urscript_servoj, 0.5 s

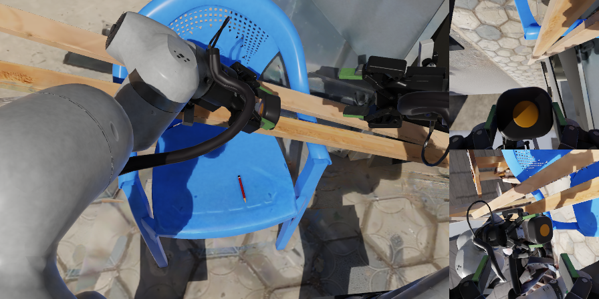R joints 21 -54 -35 -161 47 130 -2, 388 -224 457, 41 83 -39, -23 -31 -92, 91. L joints 23 -8 -51 -132 -72 124 -67, 416 -103 367, -8 -78 -62, 100 -10 -1, 70. Camera -13 57 1024, 46 -8 -88, -9 -99 5
servoj([0.3662, -0.9349, -0.6095, -2.8096, 0.8280, 2.2621, -0.0351]) # right
rq_move(0) # right
servoj([0.4035, -0.1459, -0.8986, -2.2961, -1.2626, 2.1561, -1.1634]) # left
rq_move(59) # left

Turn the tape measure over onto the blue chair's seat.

servoj([0.4699, -0.9321, -0.7018, -2.8541, 1.0516, 2.3178, -0.1285]) # right
servoj([0.3830, -0.1844, -0.8330, -2.3136, -1.5426, 2.0361, -1.2514]) # left
rq_move(172) # left
